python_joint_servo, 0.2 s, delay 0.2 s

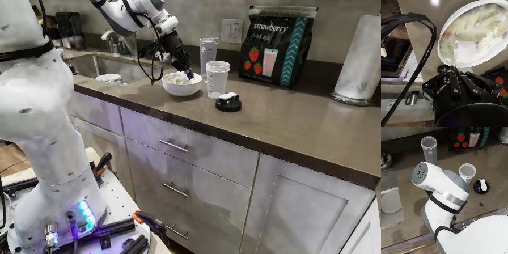R joints -24 -8 50 -133 -34 127 109, 499 131 96, 29 -46 -84, 86 50 2, 3. Camera -23 -498 352, 55 66 -51, 77 -64 0
arm.servo_j([-0.423, -0.141, 0.880, -2.328, -0.594, 2.222, 1.904])
arm.gripper.move(0.003)

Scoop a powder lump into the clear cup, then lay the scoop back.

arm.servo_j([-0.391, -0.286, 0.829, -2.454, -0.530, 2.300, 1.846])
arm.gripper.move(0.000)
